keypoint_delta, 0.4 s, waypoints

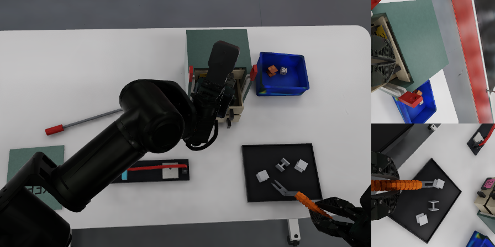R 323 767 111, -41 81 41, 71 0 71, 18. L 120 717 417, 30 64 71, 92 -1 -38, 0. Camera 858, 3 92 38, 100 -4 0

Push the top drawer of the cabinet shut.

R500500500513500513487500487 L497501501498501500498501500
